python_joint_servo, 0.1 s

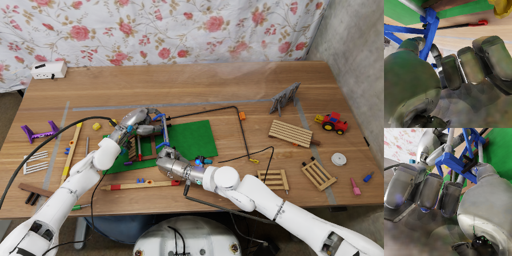R joints -46 -40 -49 -110 -152 12 -13, 506 55 61, 95 15 -26, 12 -99 -10, 12, tips -39 -155 236, -39 -174 237, -19 -147 138, 2 -149 134, 22 -157 126. L joints 35 32 38 -66 17 -21 4, 633 71 65, 14 -73 -67, 99 15 4, 9, tips -66 160 222, -67 178 223, -35 155 127, -17 158 124, 2 165 116. Camera 33 -8 896, 56 -3 -83, -6 -100 0
right.servo_j([-0.798, -0.698, -0.859, -1.914, -2.660, 0.205, -0.229])
right.gripper.move(0.012)
right.move_thumb(-0.039, -0.155, 0.236)
right.move_index(-0.039, -0.174, 0.237)
right.move_middle(-0.019, -0.147, 0.138)
right.move_ring(0.002, -0.149, 0.134)
right.move_little(0.022, -0.157, 0.126)
left.servo_j([0.615, 0.559, 0.658, -1.145, 0.296, -0.363, 0.065])
left.gripper.move(0.009)
left.move_thumb(-0.066, 0.160, 0.222)
left.move_index(-0.067, 0.178, 0.223)
left.move_middle(-0.035, 0.155, 0.127)
left.move_ring(-0.017, 0.158, 0.124)
left.move_little(0.002, 0.165, 0.116)

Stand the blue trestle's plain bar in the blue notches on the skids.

right.gripper.move(0.000)
left.servo_j([0.615, 0.559, 0.659, -1.143, 0.297, -0.361, 0.065])
left.gripper.move(0.000)
